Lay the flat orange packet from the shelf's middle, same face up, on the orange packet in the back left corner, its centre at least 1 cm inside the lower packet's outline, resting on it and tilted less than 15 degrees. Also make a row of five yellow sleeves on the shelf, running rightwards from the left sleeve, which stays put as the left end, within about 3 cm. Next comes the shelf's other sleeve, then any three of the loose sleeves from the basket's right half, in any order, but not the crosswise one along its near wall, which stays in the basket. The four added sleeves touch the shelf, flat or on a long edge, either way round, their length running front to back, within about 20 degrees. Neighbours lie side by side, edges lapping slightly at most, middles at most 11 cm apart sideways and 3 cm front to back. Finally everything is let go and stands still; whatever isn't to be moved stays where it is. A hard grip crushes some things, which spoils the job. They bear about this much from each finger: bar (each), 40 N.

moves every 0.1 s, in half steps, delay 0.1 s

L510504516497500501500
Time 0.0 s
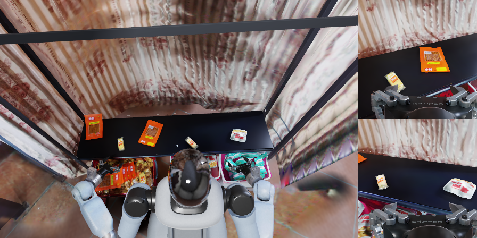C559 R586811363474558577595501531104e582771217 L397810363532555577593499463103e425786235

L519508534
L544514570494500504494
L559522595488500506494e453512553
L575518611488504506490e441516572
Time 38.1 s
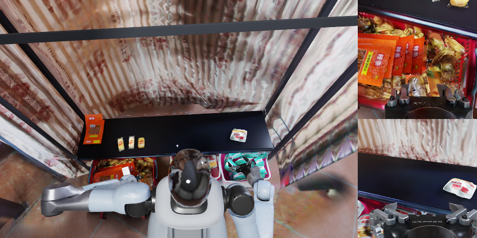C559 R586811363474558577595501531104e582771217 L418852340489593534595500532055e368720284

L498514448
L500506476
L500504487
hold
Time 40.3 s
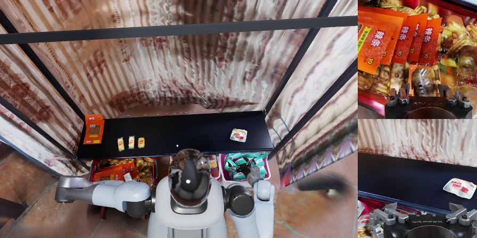C559 R586811363474558577595501531104e582771217 L414876339485594532590500544056e370736298

L499502497498500499488
L498502499500500500488
L496500500500500500488
L496500500499500502488
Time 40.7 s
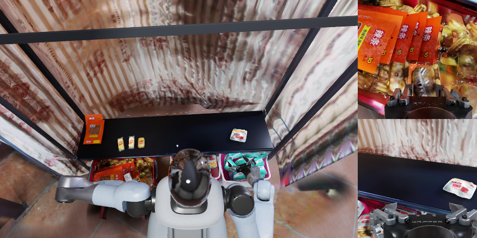C559 R586811363474558577595501531104e582771217 L415876339485594531590499544042e370736298

L496500500499500502488
L500500500500500500488
L502500501500500500494
L500484500500500500494
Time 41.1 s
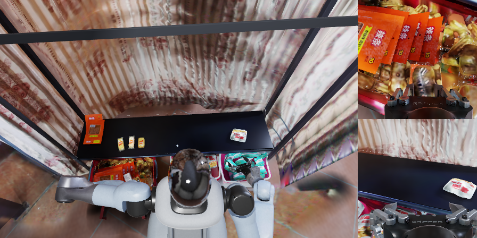C559 R586811363474558577595501531104e582771217 L414876339485594531590500544039e370735298

L500466500500500500494
L504428506501502498504
L507398512
L510378531503508499500
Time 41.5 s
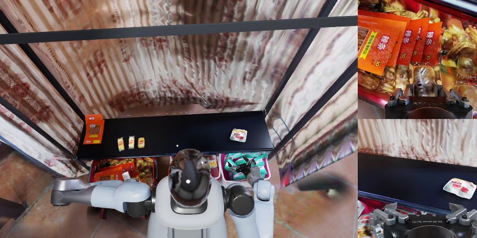C559 R586811363474558577595501531104e582771217 L413867338485594530590501543039e369729293

L514372544503514499500
L524392571503516499500
L533416589504516497500
L544446607505516498500
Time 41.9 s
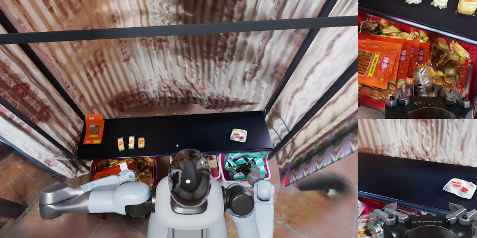C559 R586811363474558577595501531104e582771217 L415846347488594531594501534039e368719283

L546466613504516500500
L553484621504516500500
L552492629504514502500
L555496630502516501500e520576592
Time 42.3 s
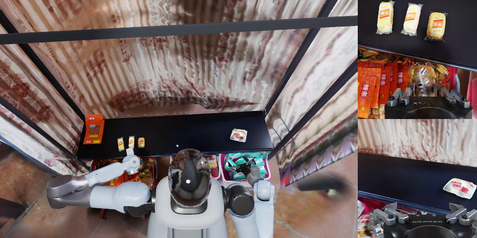C559 R586811363474558577595501531104e582771217 L426840369492594533597500523038e369728295

L552494633503516499500e527576584
L549502625501512498500
L548506623502514501500
L537516604502510501500
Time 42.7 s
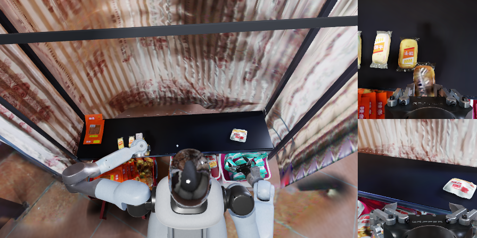C559 R586811363474558577595501531104e582771217 L437841394496594534599500511038e374741312

L523530582502506501500
L507540554500502500504
L504542537
L498540523
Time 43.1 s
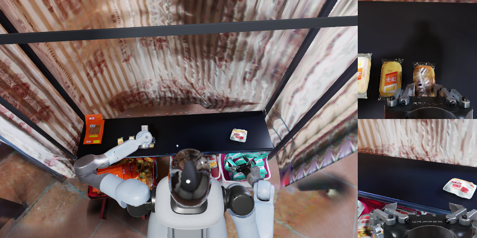C559 R586811363474558577595501531104e582771217 L442846409498594535600499507037e381748324

L500540513
L497530505
L498520504499500502504
L499510502
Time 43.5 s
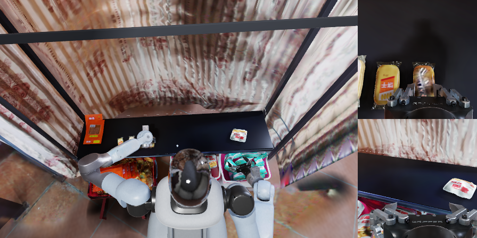C559 R586811363474558577595501531104e582771217 L442853412498594534600500507036e383750327

L500504500
hold
hold
L500502500500500500514
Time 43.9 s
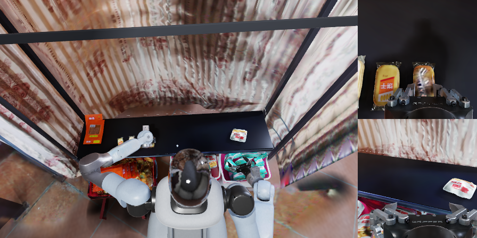C559 R586811363474558577595501531104e582771217 L442853412498594534600500507036e384751327

L500500500500500500514
L501500498500500500518
L501500498500500500511
L501500498500500500506
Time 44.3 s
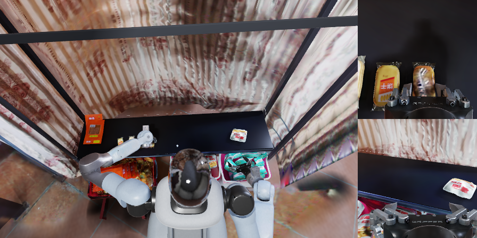C559 R586811363474558577595501531104e582771217 L442853412498594534600500507052e384751327

Le497490505
Le499490506
hold
hold
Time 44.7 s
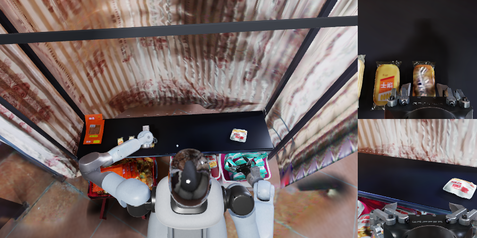C559 R586811363474558577595501531104e582771217 L442854412497594534600500507055e384750328

hold
L499484497
L500468496500496500500
L495440487502492501500
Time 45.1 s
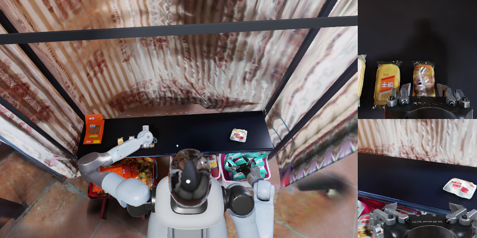C559 R586811363474558577595501531104e582771217 L442852411497594534600500508055e383749327

L496422480503490499500
L474438452503490499500
L455462427501490498500
L435494396497490501500
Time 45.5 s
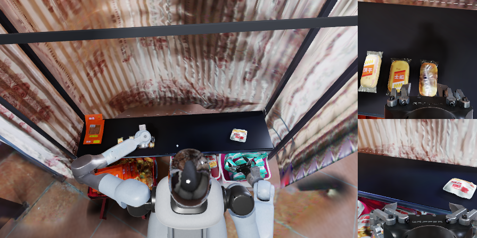C559 R586811363474558577595501531104e582771217 L437840405495594535599500515055e378743320

L430510387500490500500
L431524376498490499500
L431528372497488501500
L439532371497488501500
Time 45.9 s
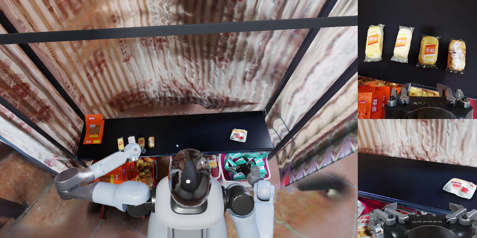C559 R586811363474558577595501531104e582771217 L422841383492593535597500524055e370732300

L445536370496490498500
L453544367496490498500
L454548365496488500500
L464552361496488500500
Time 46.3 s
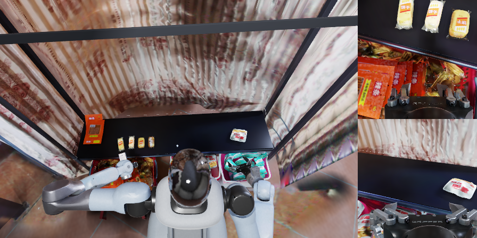C559 R586811363474558577595501531104e582771217 L411848359489593535595499531055e368721285

L463552365496488500500
L471548380496490500500
L472540400496492500500e500482509
L482528431497494501500e500488513
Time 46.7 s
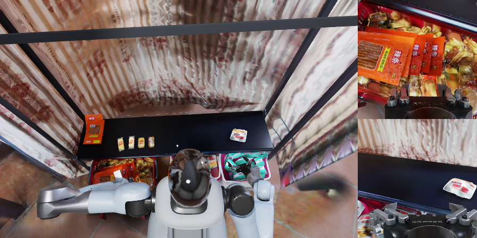C559 R586811363474558577595501531104e582771217 L405857336487593533592499539055e368715281

L482518454
L492510479
L495504491
L497502496
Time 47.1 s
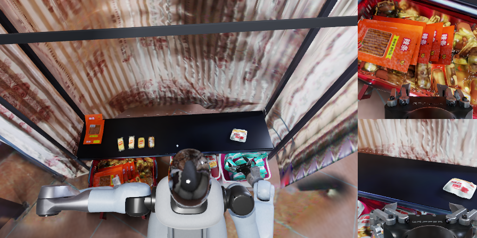C559 R586811363474558577595501531104e582771217 L403859329486594532592500540055e368713283

L497502496
hold
hold
hold
hold
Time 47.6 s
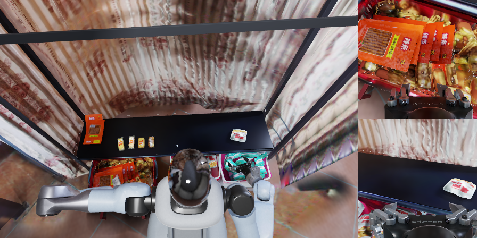C559 R586811363474558577595501531104e582771217 L402860328486594532592500540055e368714283

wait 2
L497514505
L496528509500502500500
L493554514498504499500
L487574518498506499500
L484574519
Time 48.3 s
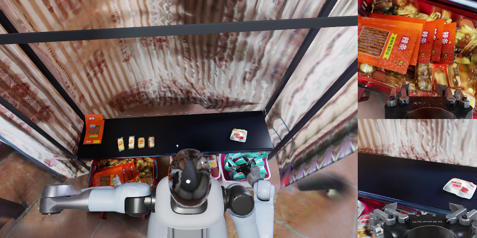C559 R586811363474558577595501531104e582771217 L402867331487594532592500538055e368720285

L483562516
L489548513
L493542510
L495528506500500500494
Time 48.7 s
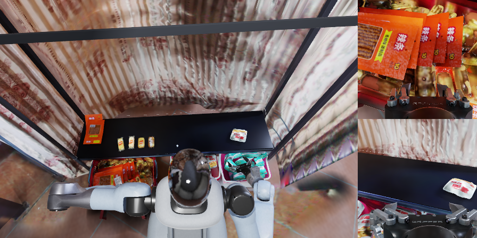C559 R586811363474558577595501531104e582771217 L399879335487594533593500537055e368729289

L496518503500500500494
L496510498499500502488
L501504498500500500488
L501502498500500500488
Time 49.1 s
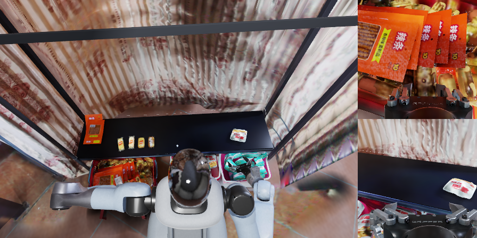C559 R586811363474558577595501531104e582771217 L399882335487594533593500537046e369732290

L501502498500500500488
L499500497500500500488
L499500497498500499488
L501502498498500499494
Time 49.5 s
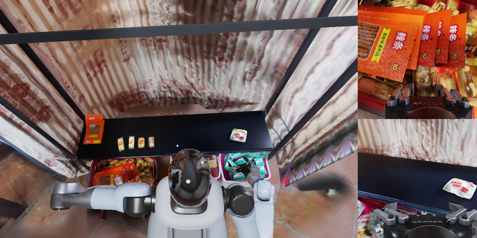C559 R586811363474558577595501531104e582771217 L399882335487594533593500537041e369733290

L500500500500500500494
L502490496500500500494
L503482493500500500504
L505444494
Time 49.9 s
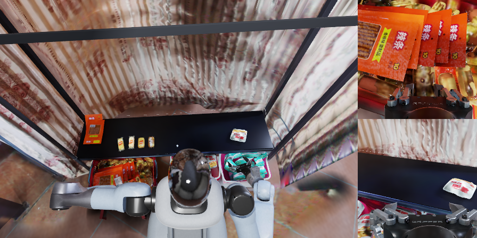C559 R586811363474558577595501531104e582771217 L399881335487594532593500537041e369730290

L505412498
L506382520501504498500
L511370538501508498500
L519372558504510500500
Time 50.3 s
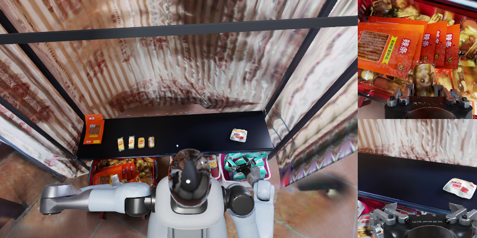C559 R586811363474558577595501531104e582771217 L398863334487594531593501536041e368717284

L529382565505512498500
L551410575504512497500
L560434584503510499500e497510510
L585464596504512497500e488558539
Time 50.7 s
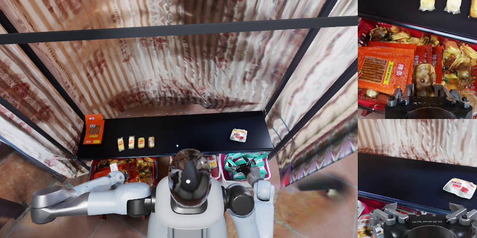C559 R586811363474558577595501531104e582771217 L403844346489594532596502529041e370707278

L593480598503512499500
L605492601502512496500
L602490611504512497500
L600492612505510498504
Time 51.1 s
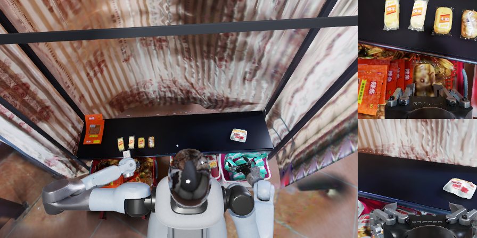C559 R586811363474558577595501531104e582771217 L421841364492594532598501522038e369725289

L600492612505510498500
L599494607503510499500
L597494608503510499500
L597496608503510499500e566592594
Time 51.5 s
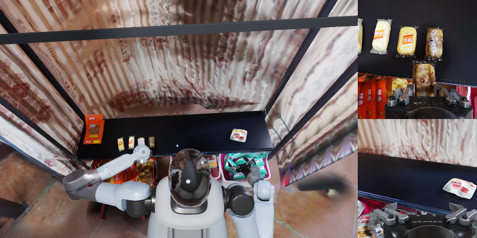C559 R586811363474558577595501531104e582771217 L441841384494594534599501514037e375749307

L591498606501510498500e571574594
L573514588501508498500
L546526575
L526542548
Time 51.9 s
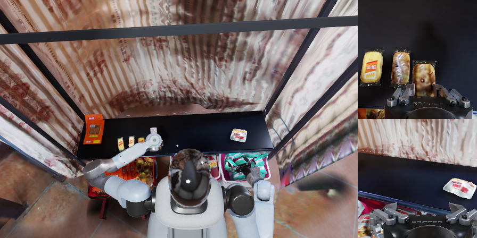C559 R586811363474558577595501531104e582771217 L458842403497594535600500508037e388762324

L516542536e520500532
L502540523e508490524
L497534521
L498524513
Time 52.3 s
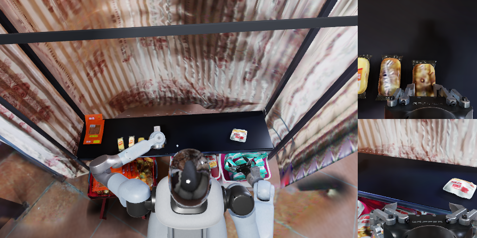C559 R586811363474558577595501531104e582771217 L461851409497594534600500507037e393764330

L500516509
L500506504
Le497490505
Le496490505
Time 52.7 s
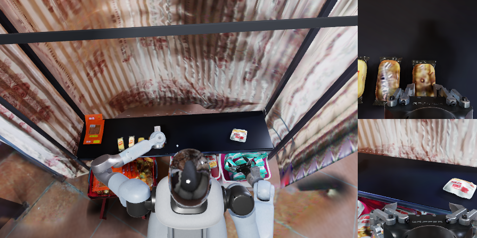C559 R586811363474558577595501531104e582771217 L461853411497594535600500508037e394765331

hold
hold
L500500500500502500514
L500500500500502500513
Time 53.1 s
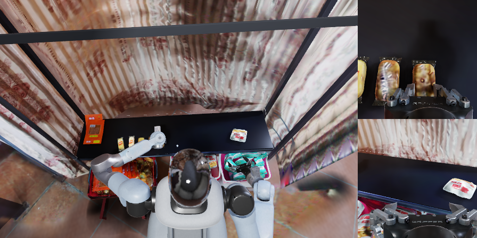C559 R586811363474558577595501531104e582771217 L461853411497594535600500507038e393764331

L500500500500502500516
L500498500500500500510
L499498502500500500506e497486507
L502498501e497486507
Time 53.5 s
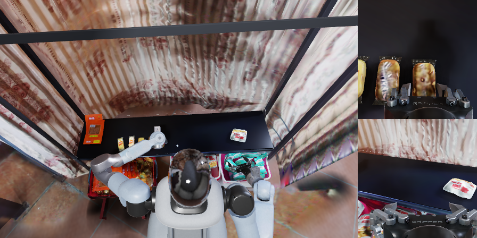C559 R586811363474558577595501531104e582771217 L461854410497594534600500507055e393764331

hold
hold
L501484498
L501466494
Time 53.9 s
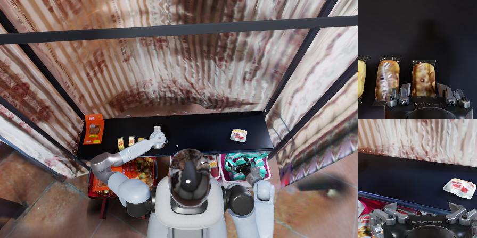C559 R586811363474558577595501531104e582771217 L461853410497594534600501507055e393762332

L501436485
L503416475
L500416440
L497424410
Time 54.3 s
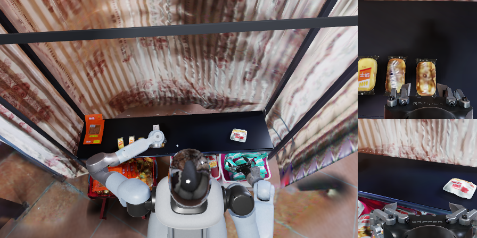C559 R586811363474558577595501531104e582771217 L460841406496594534600501508055e389758329

L494440382e446450446
L496448374e451450441
L495460385
L498466402
